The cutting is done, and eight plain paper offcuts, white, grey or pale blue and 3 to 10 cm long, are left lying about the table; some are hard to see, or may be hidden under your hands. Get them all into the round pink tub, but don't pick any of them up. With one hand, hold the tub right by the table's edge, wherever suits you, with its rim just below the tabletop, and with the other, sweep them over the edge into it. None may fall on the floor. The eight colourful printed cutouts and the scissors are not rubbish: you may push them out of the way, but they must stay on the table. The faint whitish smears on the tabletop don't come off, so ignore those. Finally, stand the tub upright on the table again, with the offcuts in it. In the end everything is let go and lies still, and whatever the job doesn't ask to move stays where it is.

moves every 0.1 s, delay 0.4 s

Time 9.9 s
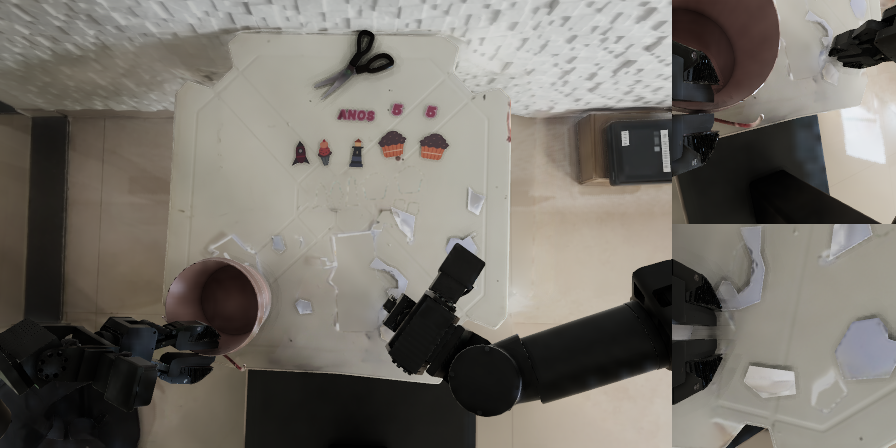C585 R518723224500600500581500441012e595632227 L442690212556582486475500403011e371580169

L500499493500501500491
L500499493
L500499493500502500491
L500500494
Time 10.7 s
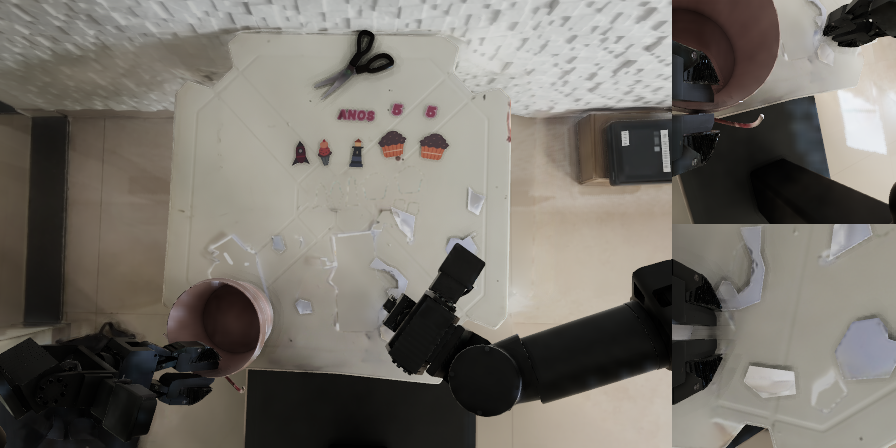C585 R518723224500600500581500441012e595632227 L442690206555582484472500404011e372576168

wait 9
L501500485500501500491
R500500499 L501500470500502500491
L501500462499503500491
L500500477
L500500477
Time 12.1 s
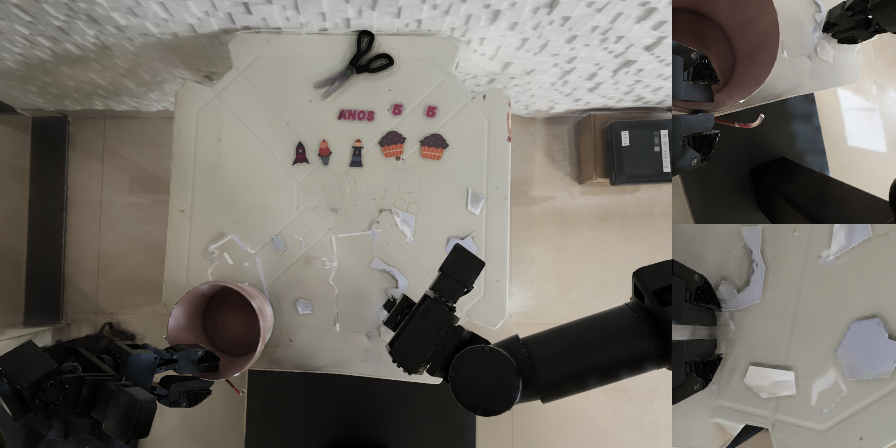C585 R518723224500600500581500441012e595632227 L442690203555582484471501404011e373574167

L500501470500502500491
L501501462499503500491
L501500478
L500500477499501500491
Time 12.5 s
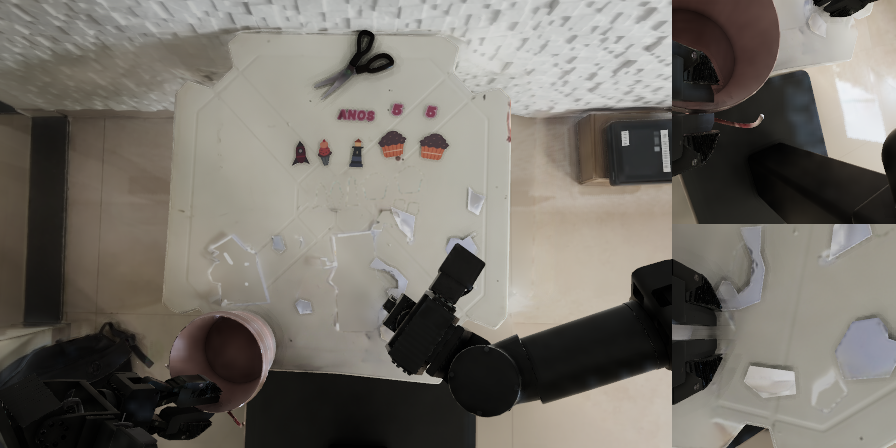C585 R518723224500600500580500441012e594632227 L442690192555582483468501405011e377569164

L500501470500502500491
L501500462499502500491e512486504
L501500477e507491505
L502503476498501500491
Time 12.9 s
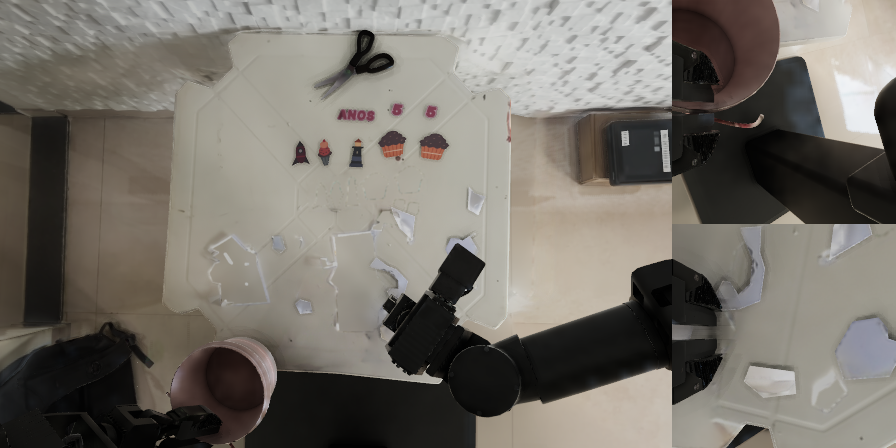C585 R518723224500600500580500441012e594632227 L442691181554582481465501406011e381564163

L503508470499503500491
L503508466499503500491
L508518478497502500491
L512529489495501500491
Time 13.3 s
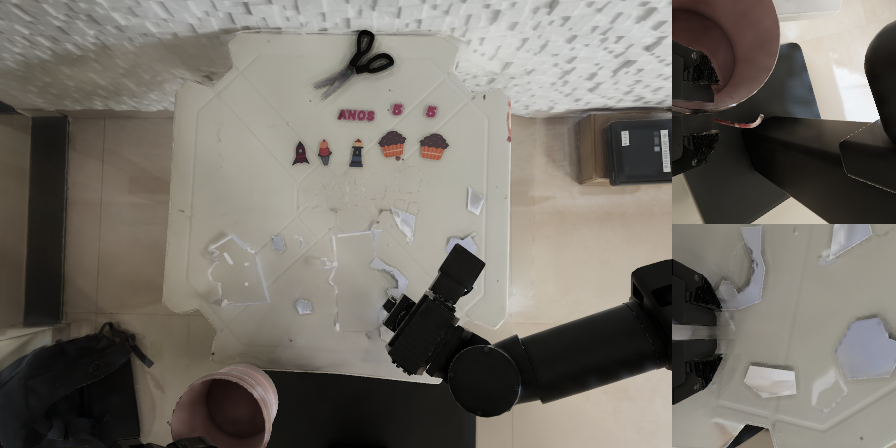C585 R518723224500600500580500441012e594632227 L442691169553582479462501407011e383562164

L515532494496501499491
L514533496496501499491
L513534498496502499491
L514534500497502499491
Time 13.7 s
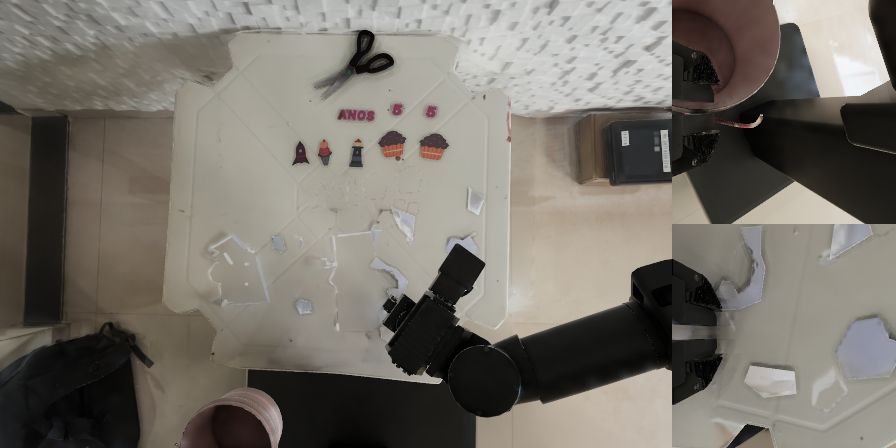C585 R518723224500600500580500441012e594632227 L445699160552582474459497409011e377570166

L509520501
L510520500498501500491
L512528500497501500491
L518532501496501499491
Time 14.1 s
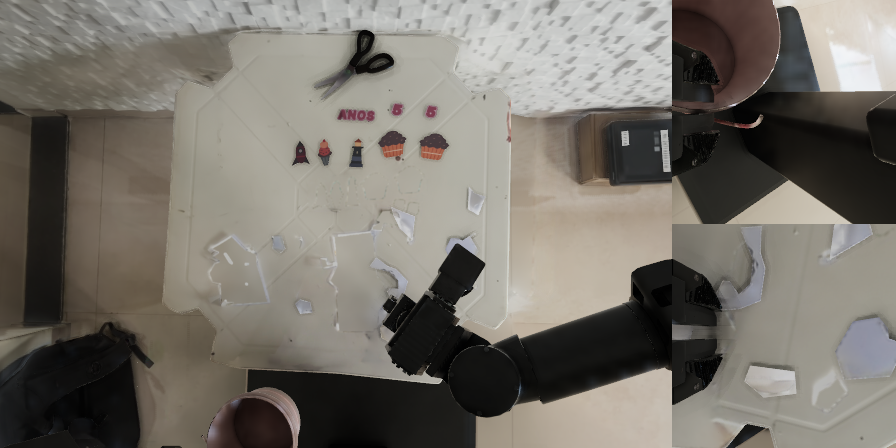C585 R518723224500600500580500441012e594632227 L450713159551580469457493410011e367591170

L523528501495501500491
L529524501494500500491
L532521502494500499491
L532519507494500499491
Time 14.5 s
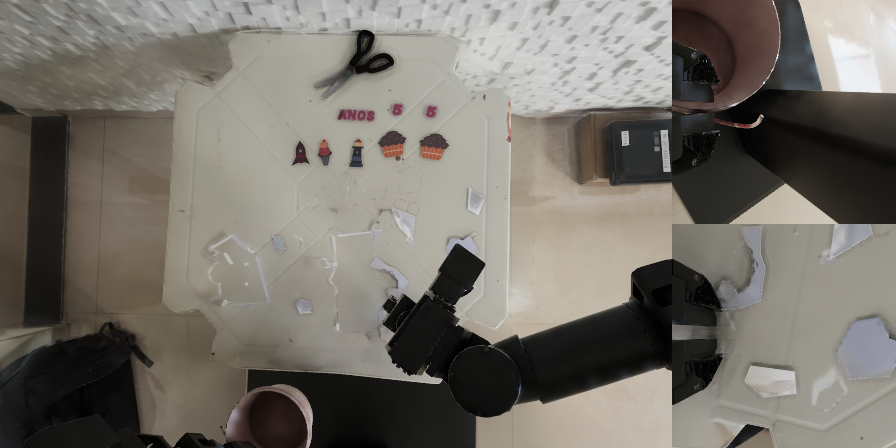C585 R518723224500600500580500441012e594632227 L455724158551578464455488411011e365612173

L532516512495500500491
L522510511
L514503516500501499491
L510502521
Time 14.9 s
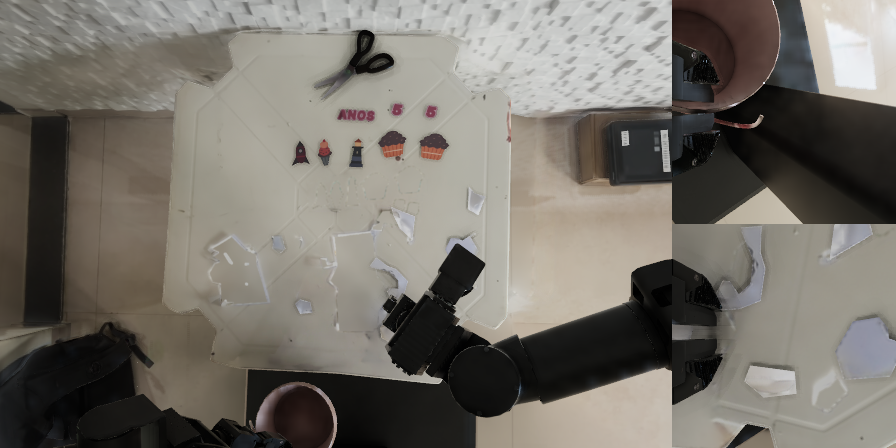C585 R518723224500600500580500441012e594632227 L466732158551575457455480413010e366629175

L516502524501502499491e510522504
L520501520e513525504
L526500513500503499491
L529500507500505499491
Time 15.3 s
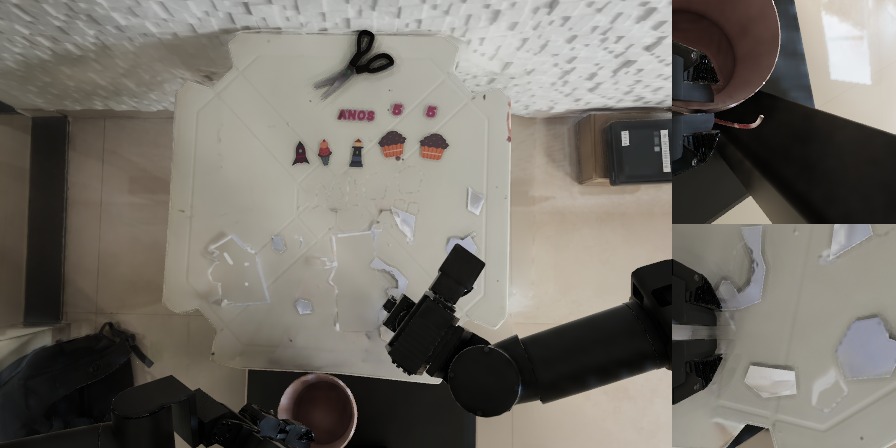C585 R518723224500600500580500441012e594632227 L473734163550573454454478414010e371641178

L530500505500504498491
L524500501500503499491
L519500500500503499491
L512499500
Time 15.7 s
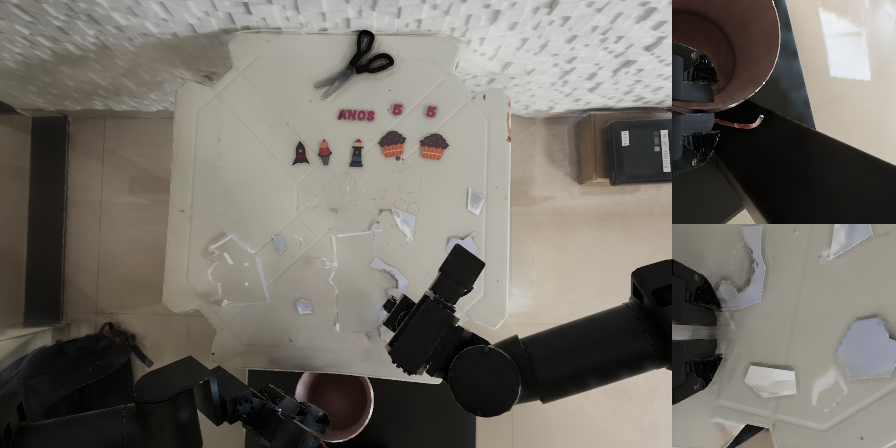C585 R518723224500600500580500441012e594632227 L482735168549573452450479416010e376651180

L509500501
L509501501500501500491
L510500500
L508500500
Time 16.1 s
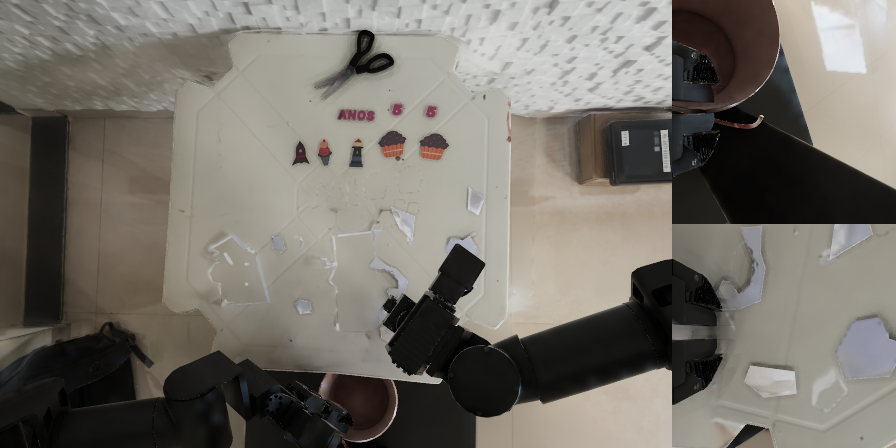C585 R518723224500600500580500441012e594632227 L490734168548572450446479418010e382659183

L507500500500501500491
L508500500
L508500500500502500491
L506500500
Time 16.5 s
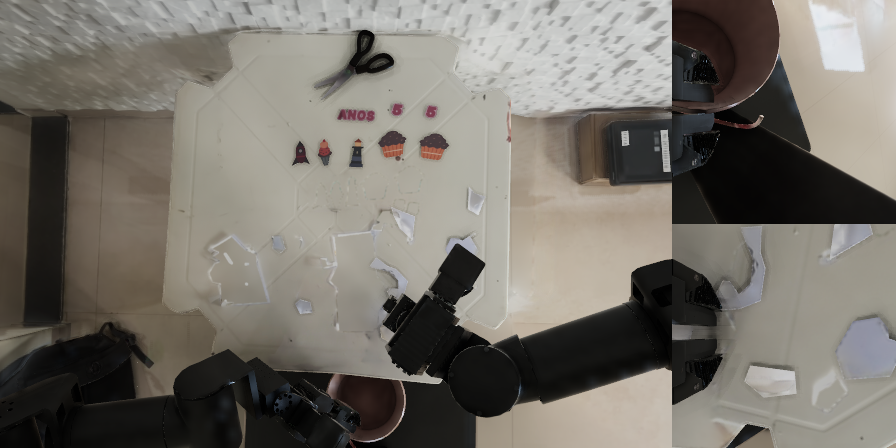C585 R518723224500600500580500441012e594632227 L493735168548572450445480419010e384661184

L504500501
hold
hold
hold
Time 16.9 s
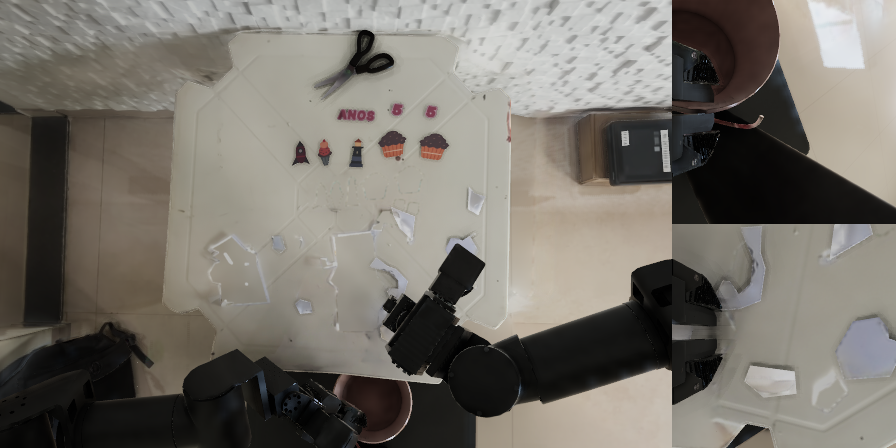C585 R518723224500600500580500441012e594632227 L495734168547572449444480420010e387663185

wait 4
R498500497
R495500493
R493500491500498501500
R492500491500497501500
R490500490500493500500
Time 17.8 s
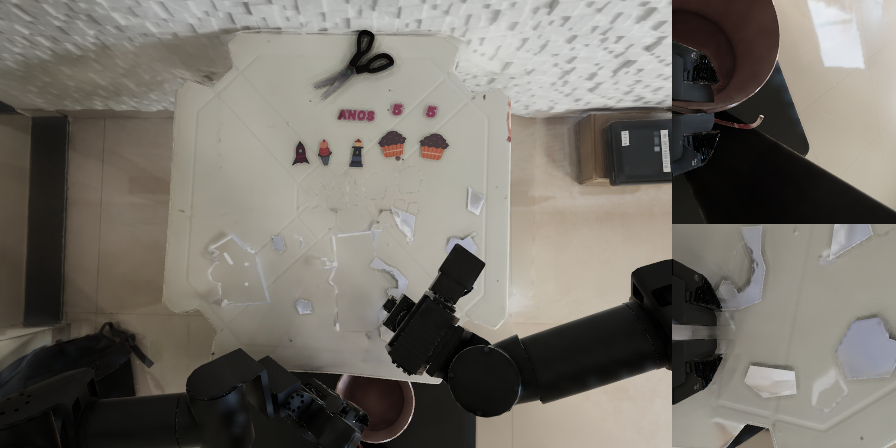C585 R518723224501600500580500440012e593633227 L496735168547572449444480420010e387664185

R488500489500489500500
R489500489500489501500
R491500489501490501500
R491500488501491500500e485495509
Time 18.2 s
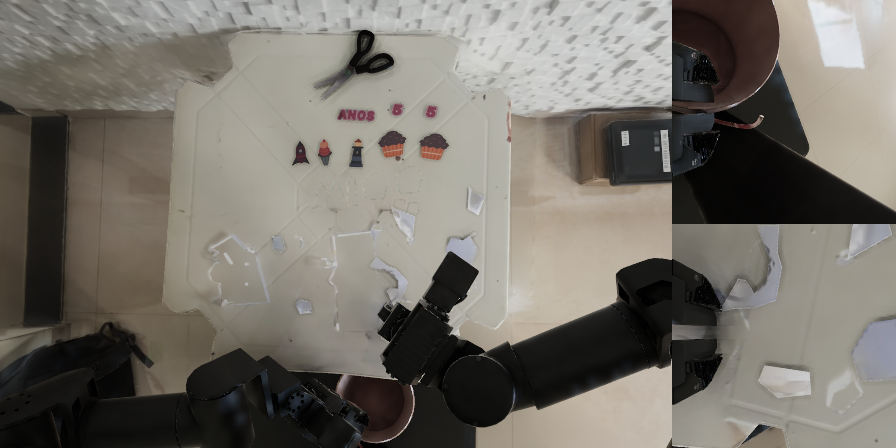C585 R515723220501600500583499445012e591633229 L496735168547572449444480420010e387664185

R491500487500491500500e484495510
R492500487500491500500
R492500487500491500500
R500500500500500500500
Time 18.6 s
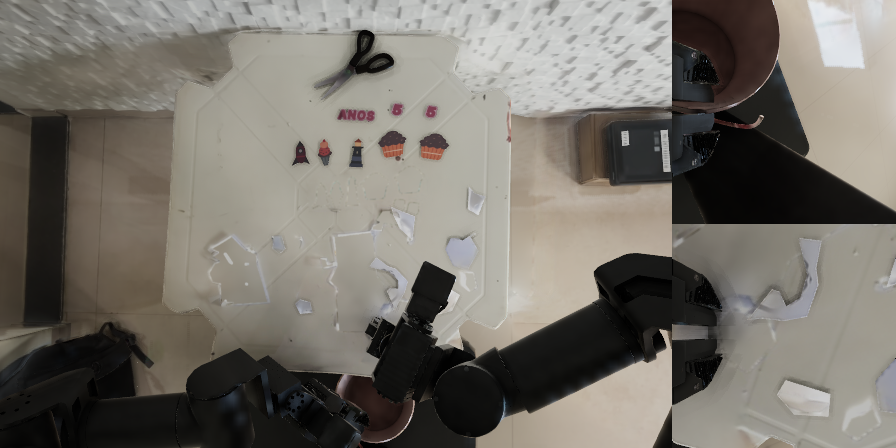C585 R511723215500600500591500458012e586633232 L496735168547572449444480420010e387664185

R500500500500500500500
R500500503
R498500502
R499500502
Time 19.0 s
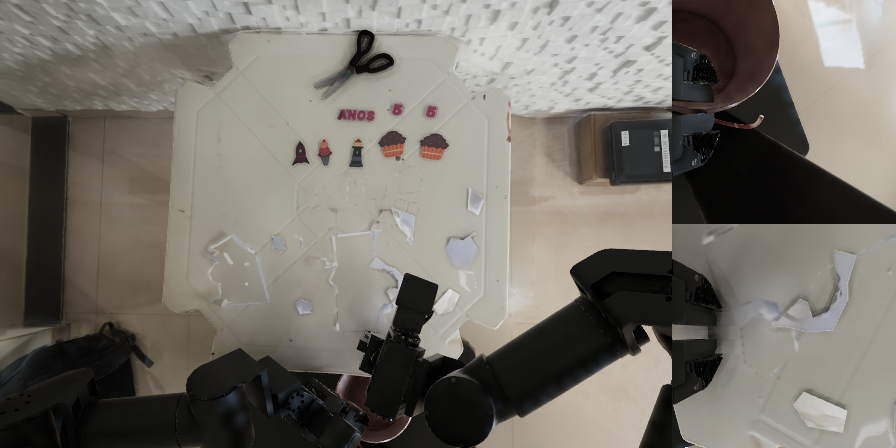C585 R509722211501600499594498465012e582632234 L496735168547572449444480420010e387664185

R498500502
R498497507501502502500
R499495511502504502500
R498495510502503502500
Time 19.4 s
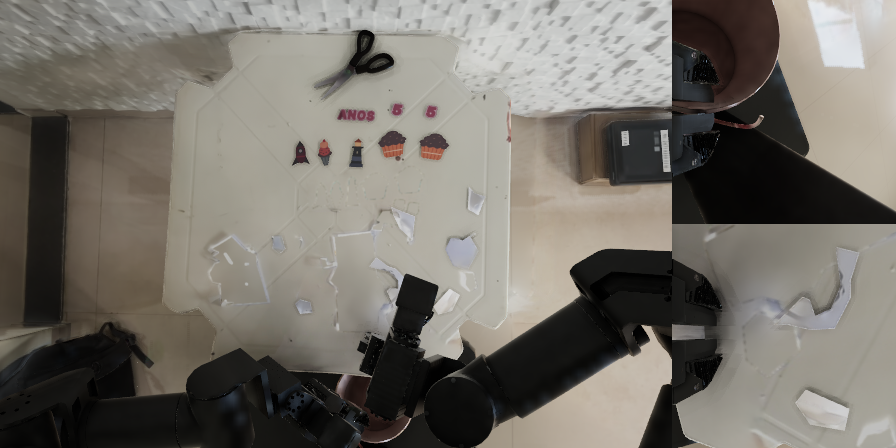C585 R510722211502600499594498465012e582632234 L496735168547572449444480420010e387664185

R497496506
R497497505
R497498505
R497498505
R497498505
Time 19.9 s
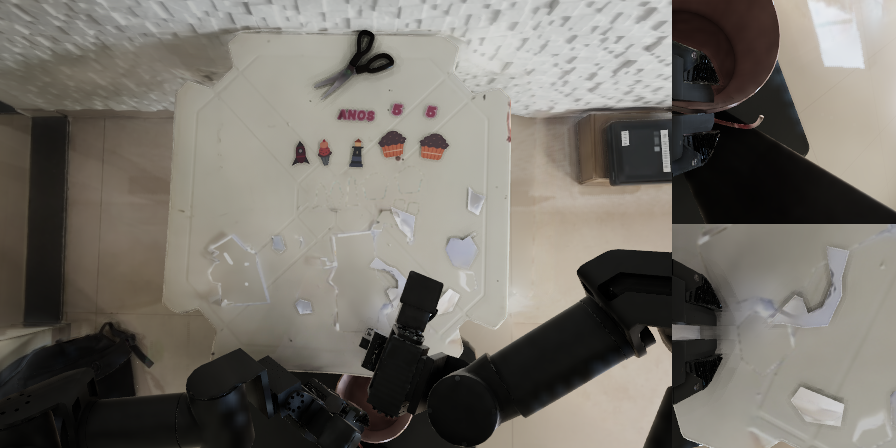C585 R510722212501600499593499463012e584631233 L496735168547572449444480420010e387664185

R498499503
R499499502
hold
hold
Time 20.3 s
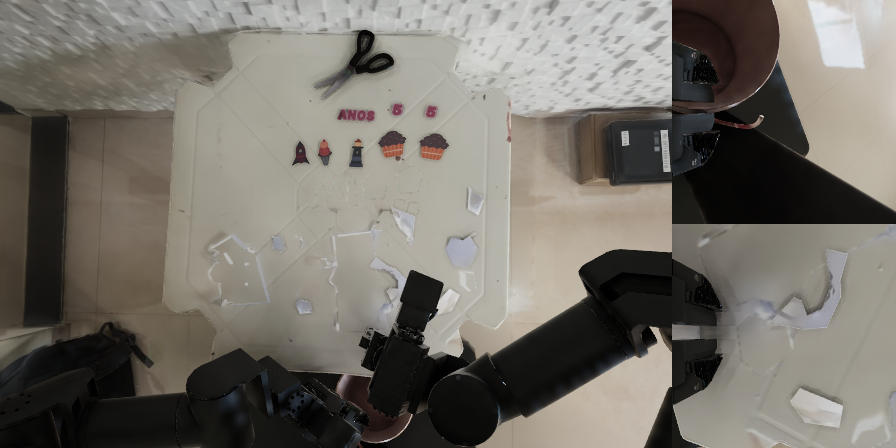C585 R509721213500600500593500462012e584631233 L496735168547572449444480420010e387664185

hold
hold
R500502500
R501504499
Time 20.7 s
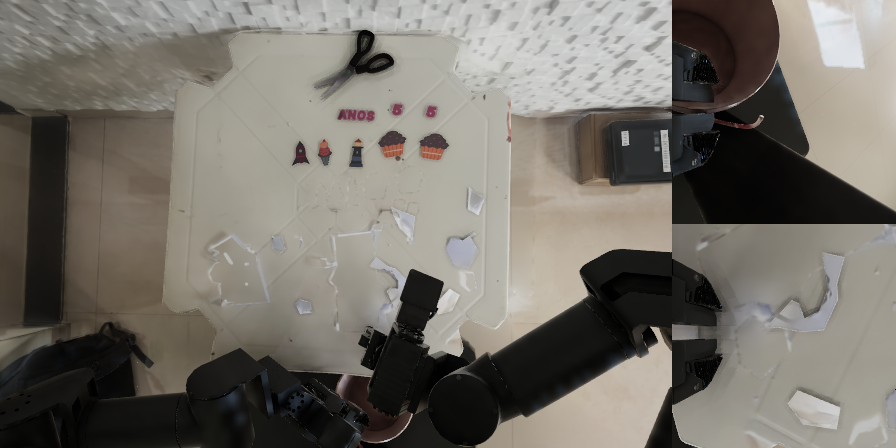C585 R509721213500600501593501462012e584631233 L496735168547572449444480420010e387664185

R501504498
R500504496
R498502494500497499500
R497502491499495499500
R496501490499494500500
R496501490500494500500e489496506
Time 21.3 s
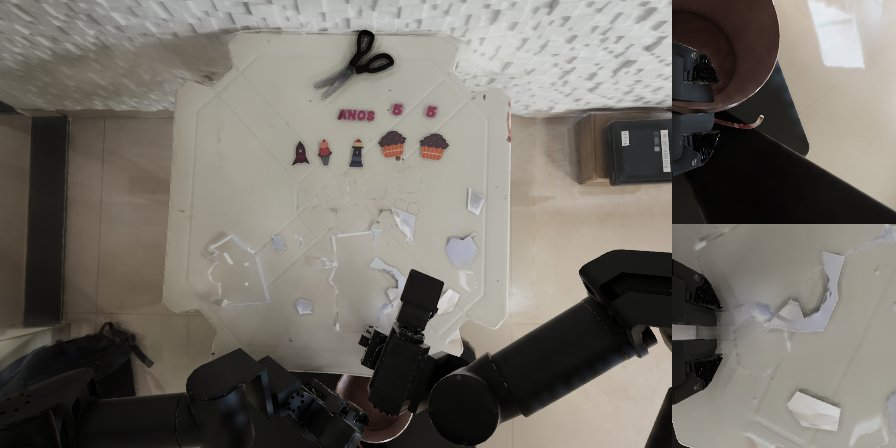C585 R509722213499600501592501462012e583631233 L496735168547572449444480420010e387664185

R496500488500493500500e485496507
R496500486500492499500
R496501485500492499500
R496501485500492500500
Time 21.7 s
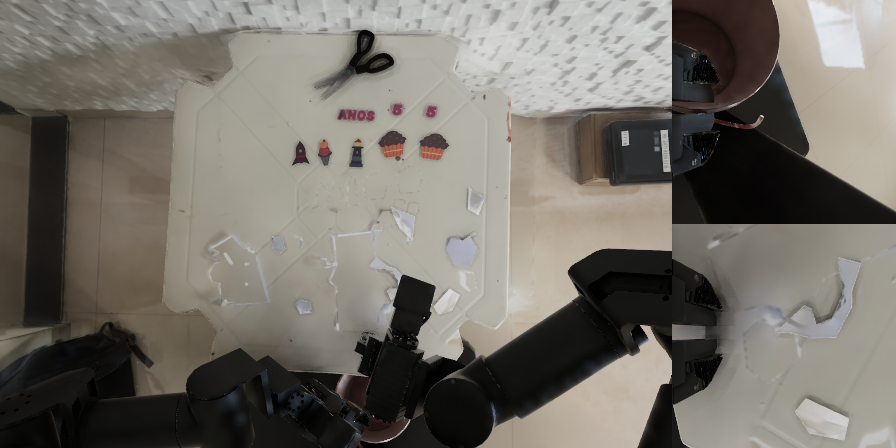C585 R507723210499600501595501469012e580631235 L496735168547572449444480420010e387664185

R498501484500495500500
R498500484499497499500
R499501482
R498501483
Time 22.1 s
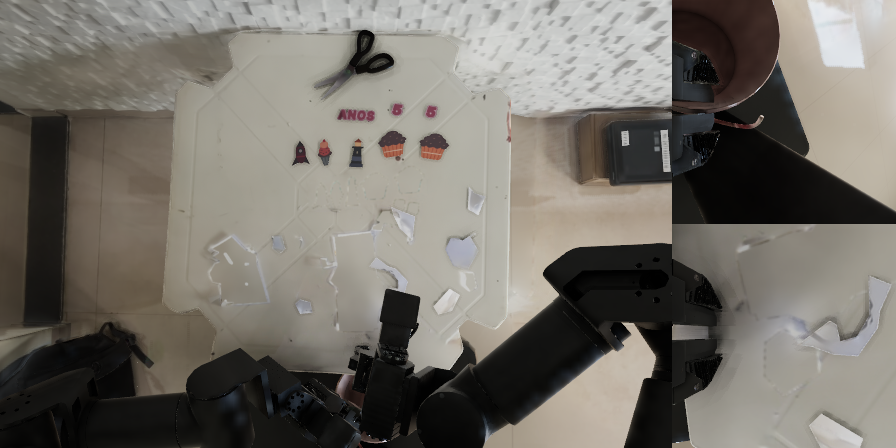C585 R505723205499600501598501479012e575631237 L496735168547572449444480420010e387664185

R498501479494499501500
R498501476488499502500
R499494487491500501500
R498487499
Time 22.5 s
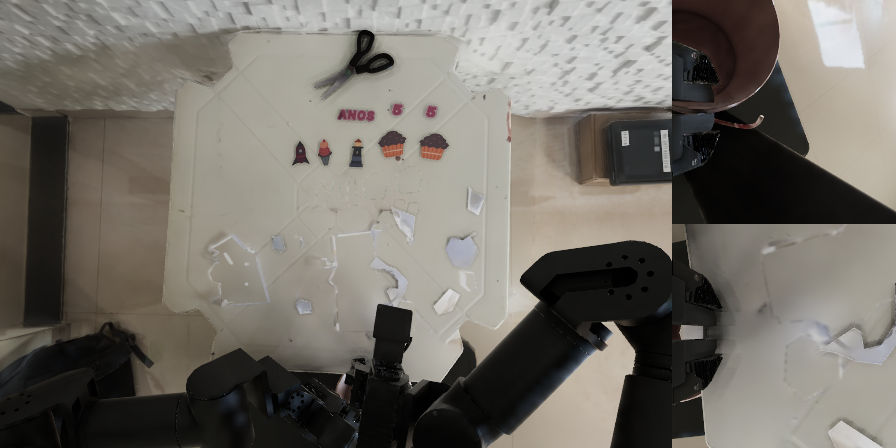C585 R504722200500600501598500481012e572633237 L496735168547572449444480420010e387664185

R500486516
R503489529
R504491535
R504493536504502500500
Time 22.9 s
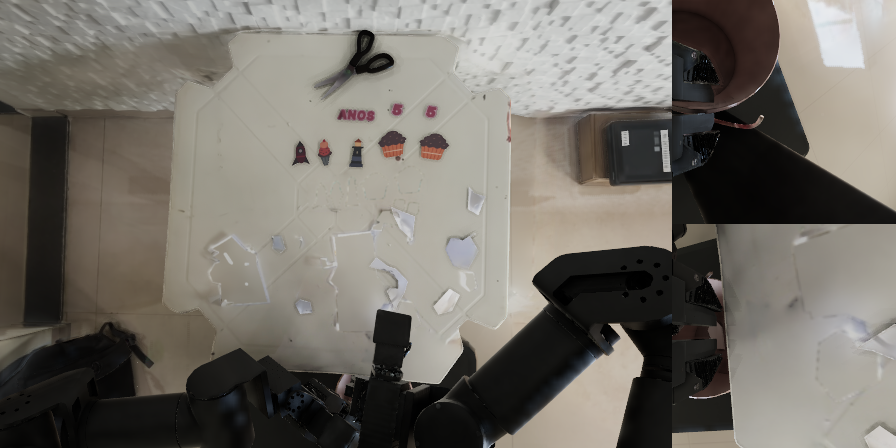C585 R504720194498599490598500482012e576633236 L496735168547572449444480420010e387664185

R504496536505503499500
R504497532505503499500e511497496
R503498520503502499500e509501496
R502500514501502500500
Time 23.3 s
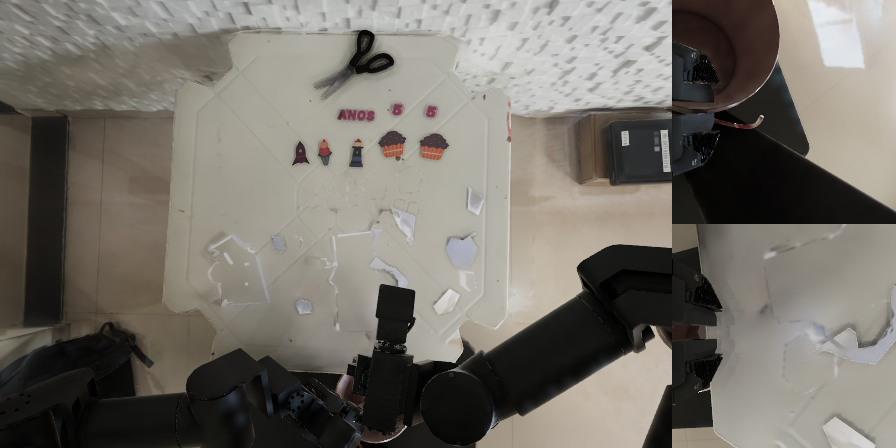C585 R506716208498600492598500481012e583628234 L496735168547572449444480420010e387664185

R502500515501502500500
R503499516502502499500
R502499513
R502499510501501500500
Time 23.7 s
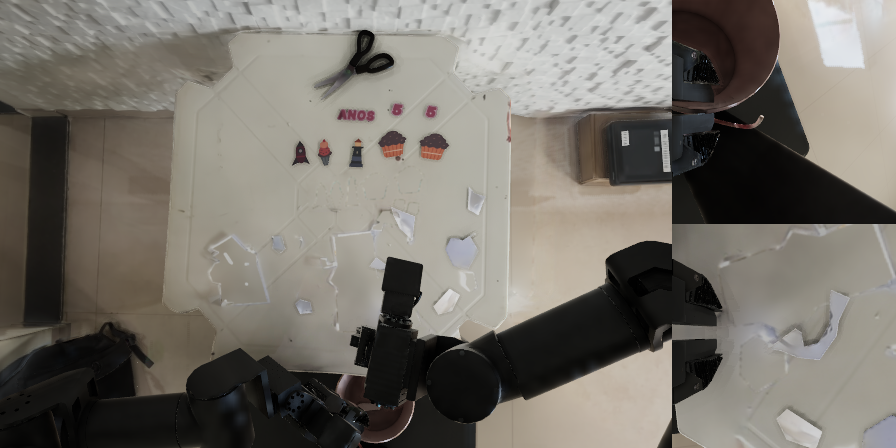C585 R507716216499600496598500478012e586626234 L496735168547572449444480420010e387664185

R502500509
R501500508501501500500
R501500508502501499500
R501499507
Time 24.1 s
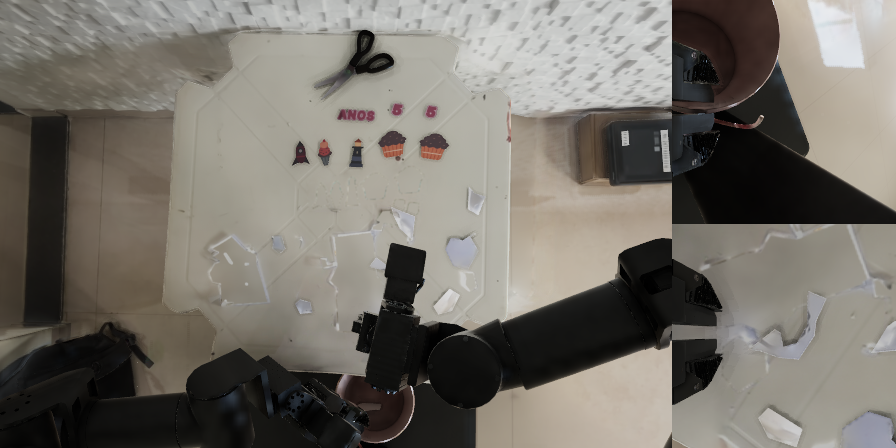C585 R508715221499600498597500476012e588625233 L496735168547572449444480420010e387664185

R501500505
R501500503
hold
hold
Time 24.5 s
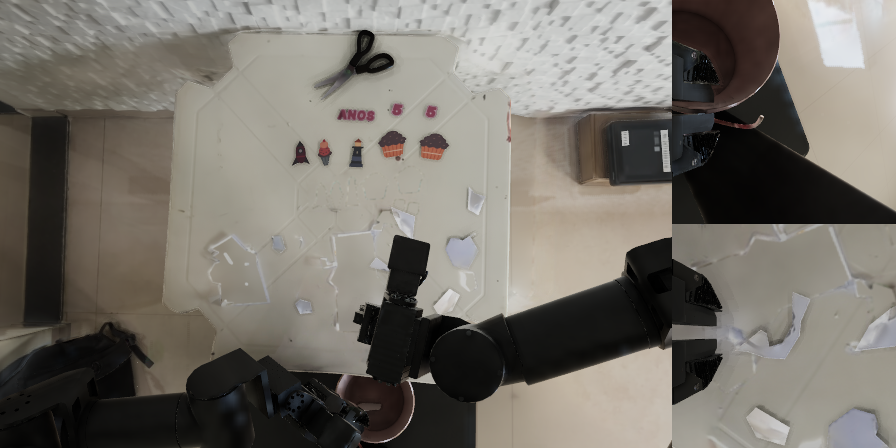C585 R508715224500600501597501475012e588624233 L496735168547572449444480420010e387664185

hold
hold
R504502514
R507504529500499500500
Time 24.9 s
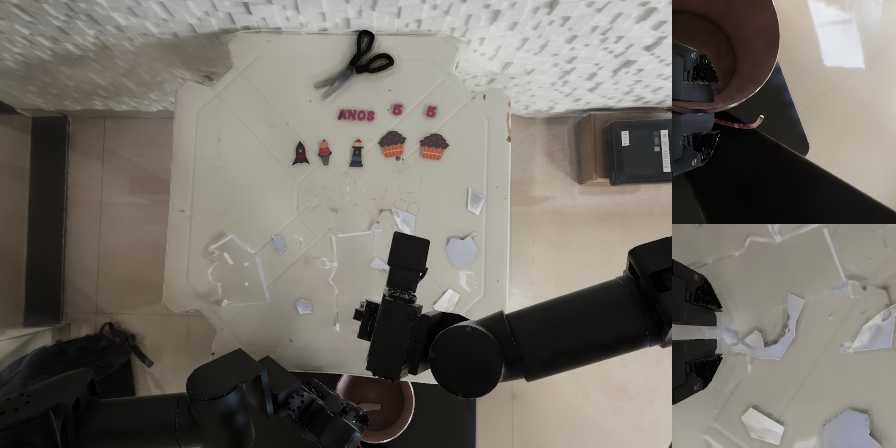C585 R508715225500600500597500475012e589623233 L496735168547572449444480420010e387664185

R506503527
R506502527
R507503531500499500500e507504495
R506502528e506506496
R506504525500500500500
R506505529
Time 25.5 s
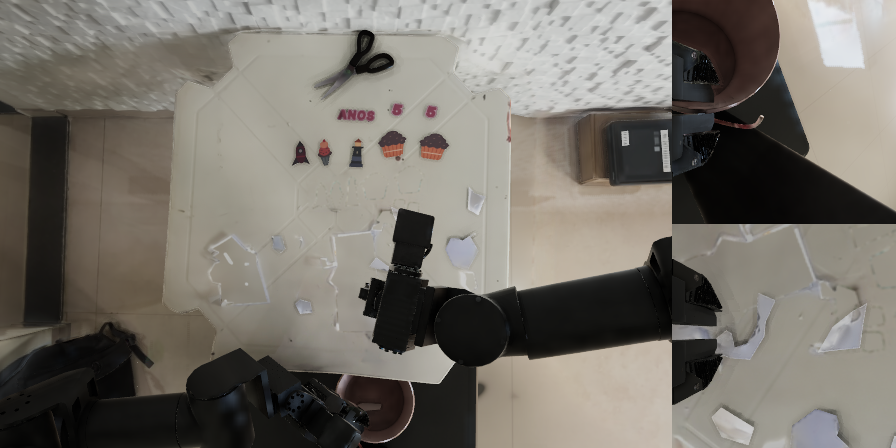C585 R511716234500600500597500477012e591622232 L496735168547572449444480420010e387664185

R506503527500500500500
R503507512e500509498
R500514502e499515498
R499514496
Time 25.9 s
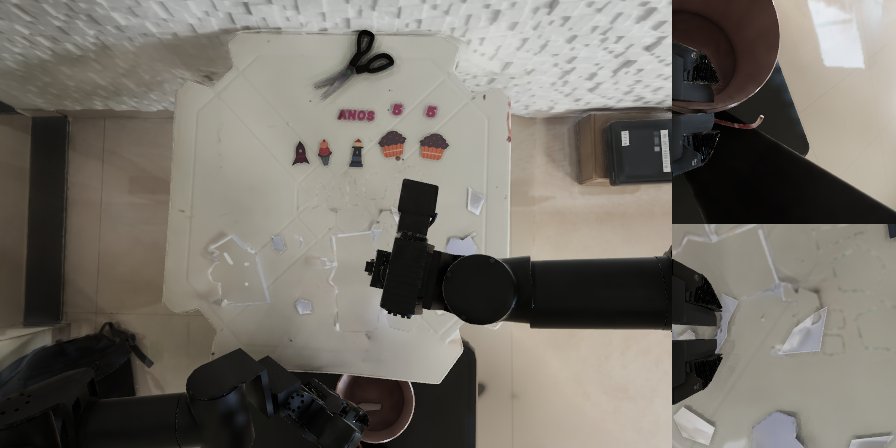C585 R513718246500600500598500478012e592623231 L496735168547572449444480420010e387664185

R499509497
R498505496
R499504496
R498502492
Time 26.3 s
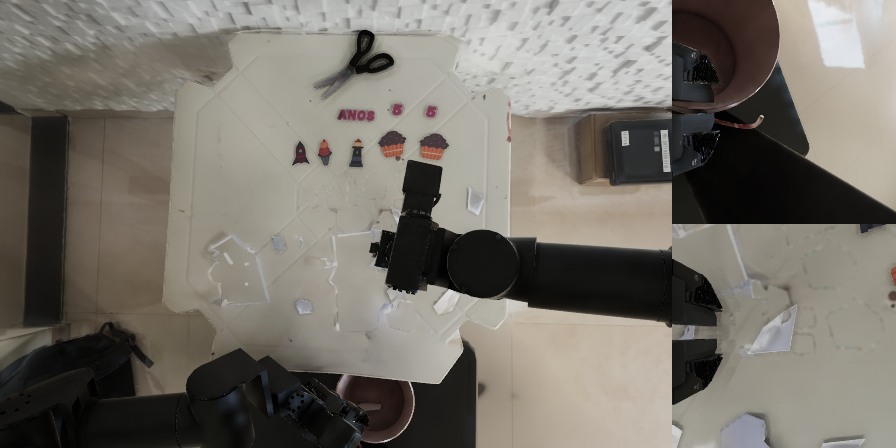C585 R514721250500600500597500478012e592625230 L496735168547572449444480420010e387664185

R497501489
R497501486500498499500
R497502486
R496502483
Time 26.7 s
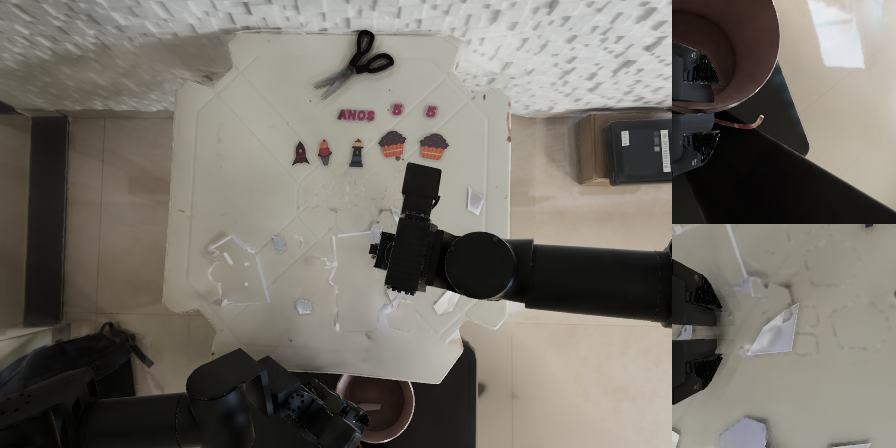C585 R514722248499600500597501477012e592626230 L496735168547572449444480420010e387664185

R496501481
R496501480
R496501480499498500500
R496501480
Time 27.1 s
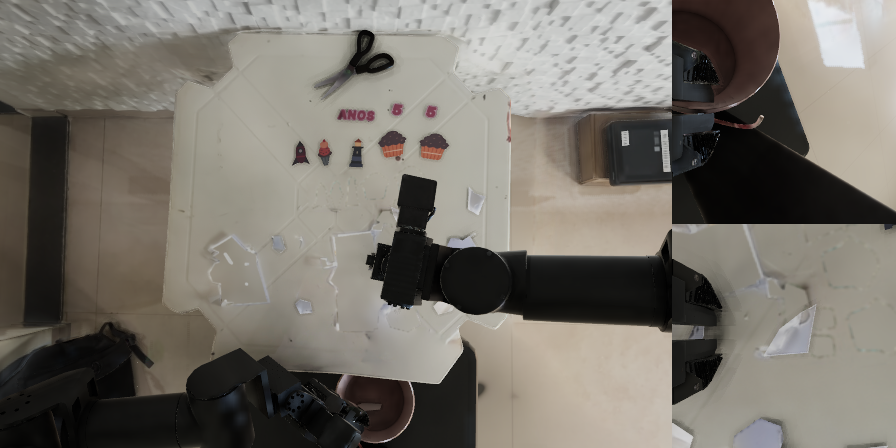C585 R513722243500600501598500478012e592627230 L496735168547572449444480420010e387664185

R496501481
R496501480
R496501480500498500500
R496501480
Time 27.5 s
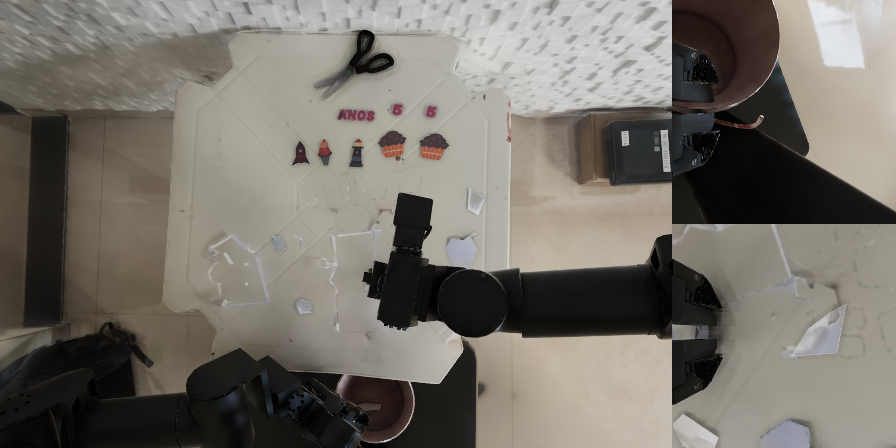C585 R511722238500600501598500479012e592628230 L496735168547572449444480420010e387664185

R496502480
R496501480499498500500
R496501480e493497505
R496501481e491496506
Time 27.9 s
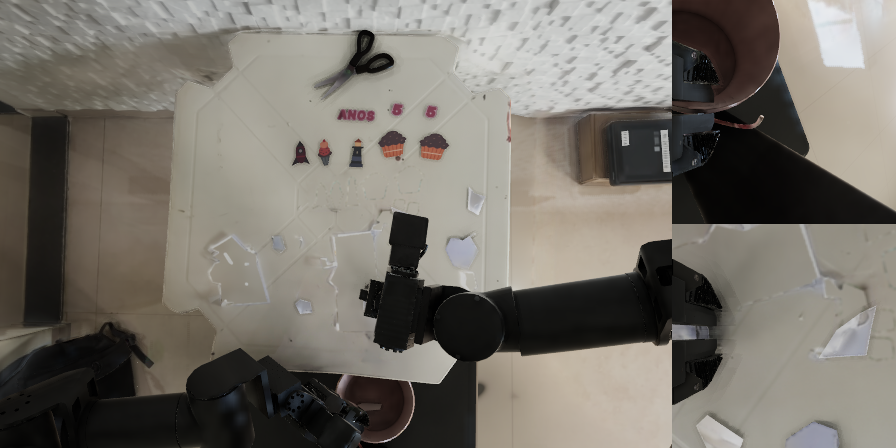C585 R510722231500600501598500480012e591630230 L496735168547572449444480420010e387664185

R497500482500498500500
R497500481
R497501480499498500500
R497501480
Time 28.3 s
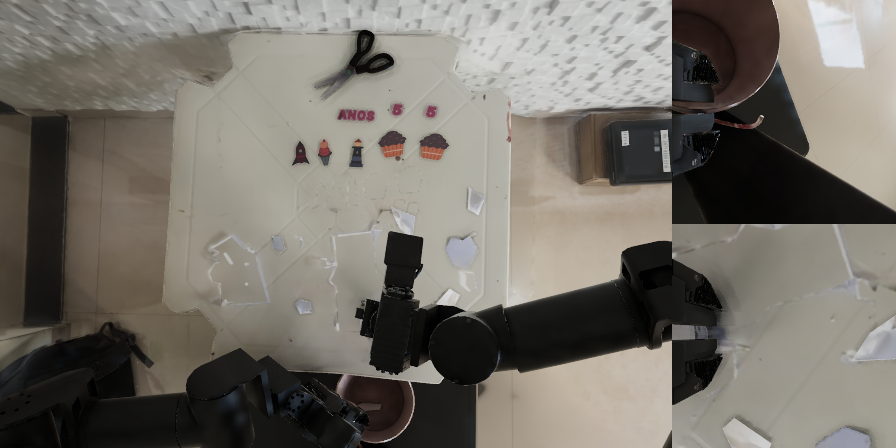C585 R508723224500600501598500481012e589630231 L496735168547572449444480420010e387664185

R497501481499498500500e488498506
R497501480e486497507
R498500481500498499500
R498500481
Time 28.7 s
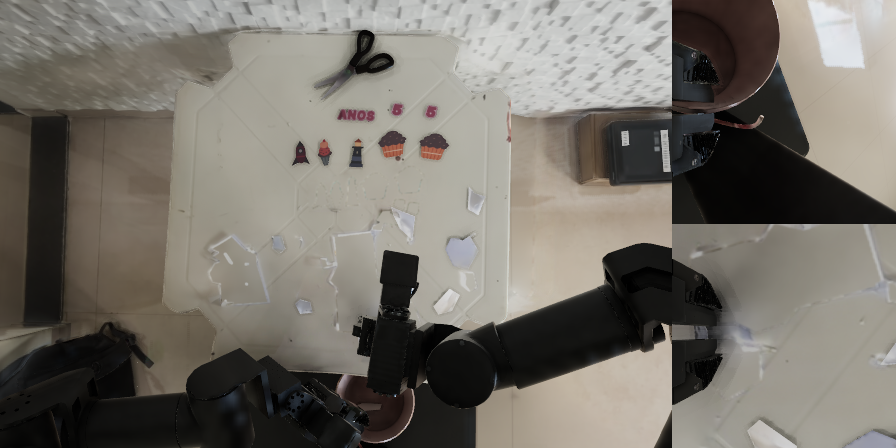C585 R507722218500600501599500483012e586631232 L496735168547572449444480420010e387664185

R498501480499498500500
R498501480
R498501481500498500500e484500506
R498501480e482499507
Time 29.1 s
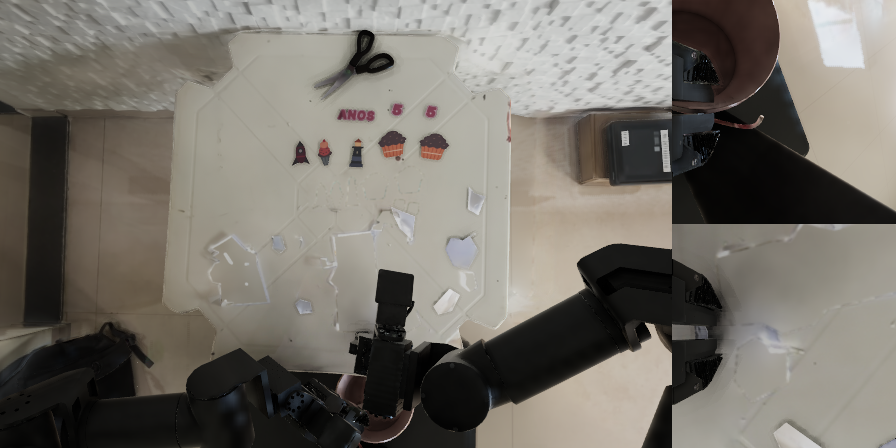C585 R506722211500600501599500485012e582631234 L496735168547572449444480420010e387664185

R500501480
R500501480
R499501480
R499501477493499500500
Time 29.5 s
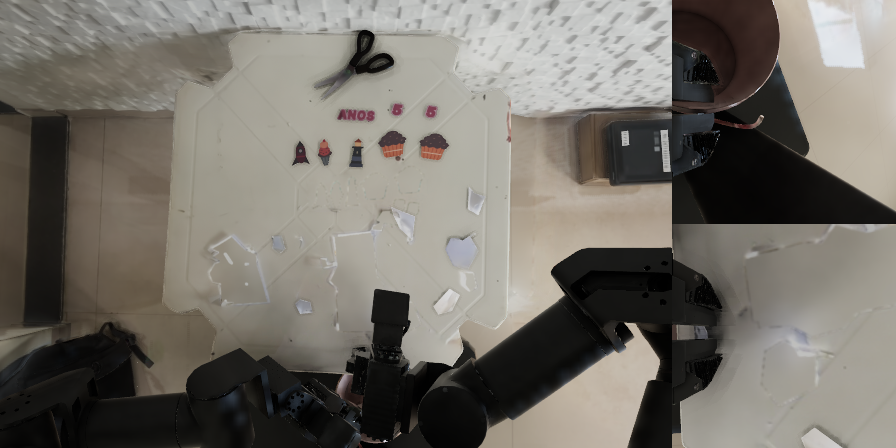C585 R505723205499600501599501486012e577633236 L496735168547572449444480420010e387664185

R499501475487499501500
R499494487491500501500
R497486500e502490503
R501486515e509481503
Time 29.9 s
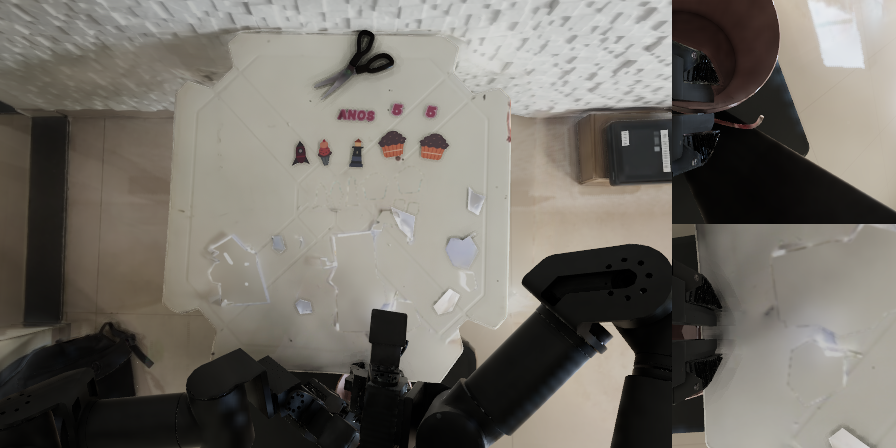C585 R504722197499600498599500487012e573635236 L496735168547572449444480420010e387664185

R504489530
R505492534
R505494534502500500500
R506496536503500500500
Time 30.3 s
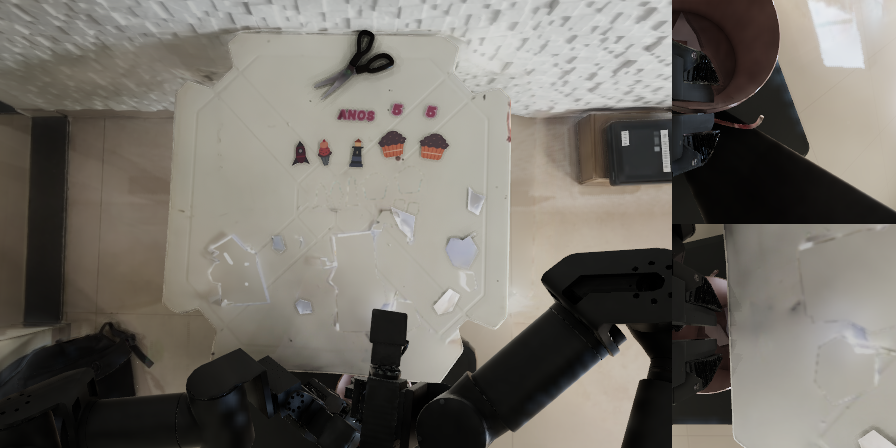C585 R504719195499599489599500488012e579633235 L496735168547572449444480420010e387664185

R506498534503500500500
R506499534e516495493
R507499536502500500500e515498492
R506499533503500500500
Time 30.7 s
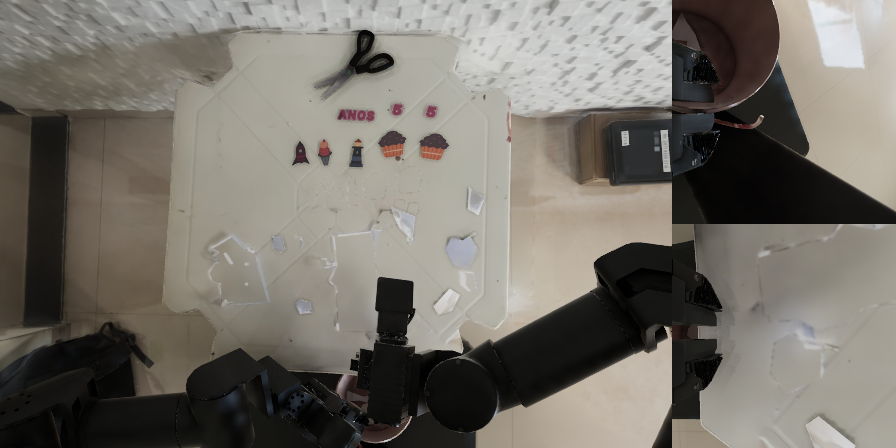C585 R507717209499600491599500488012e586626234 L496735168547572449444480420010e387664185

R507499532
R507499535502500500500
R507499535503500500500
R507498534e505501496
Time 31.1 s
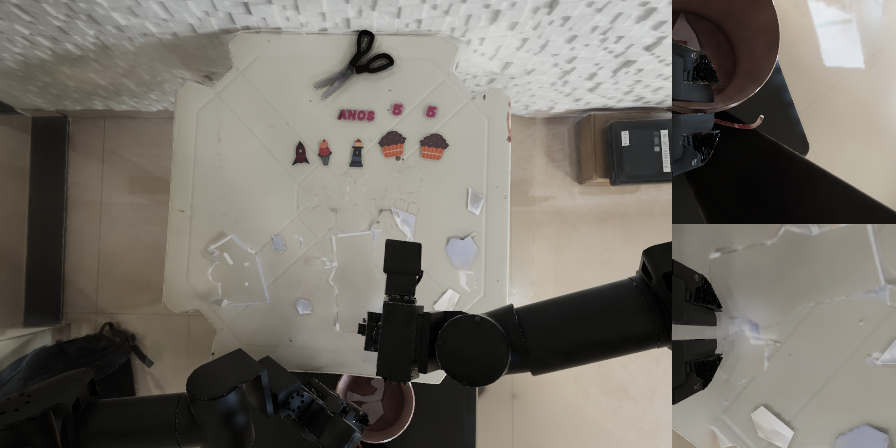C585 R510716223499600494599500489012e592622231 L496735168547572449444480420010e387664185

R507499534502500500500e505503496
R506500532
R503500518
R503499516502500499500
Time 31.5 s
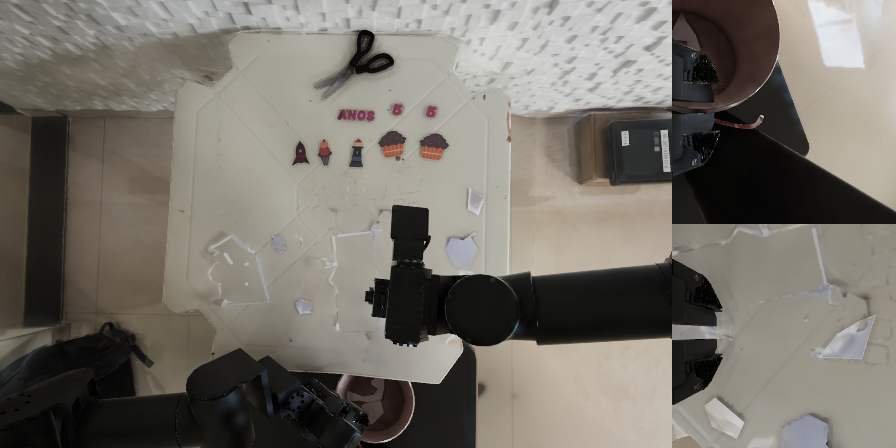C585 R513715235500600496600500490012e593620231 L496735168547572449444480420010e387664185

R503500515
R503500515
R502500512e501504499
R501499510e501505499
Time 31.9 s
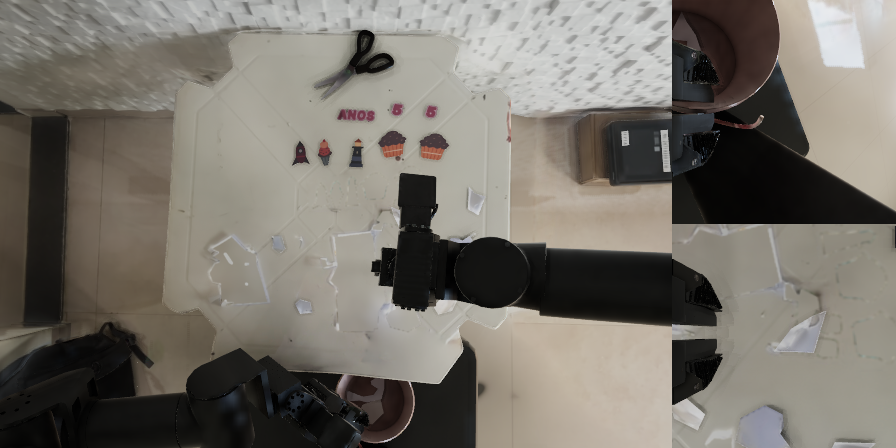C585 R516715245500600498599500490012e594620230 L496735168547572449444480420010e387664185

R501500508501500500500
R501500507
R501501506
R501500507
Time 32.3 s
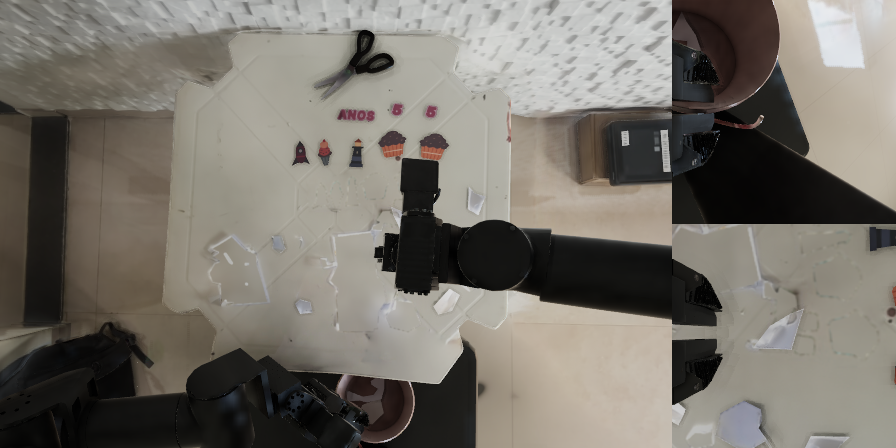C585 R516715250500600499600500490012e594620230 L496735168547572449444480420010e387664185

R500500506
R499500503
hold
hold
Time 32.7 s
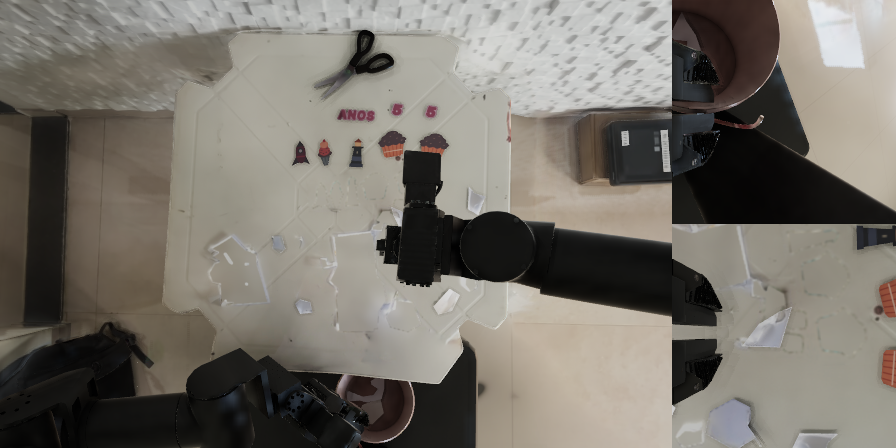C585 R517715253500600500599500490012e594620230 L496735168547572449444480420010e387664185

hold
hold
hold
hold
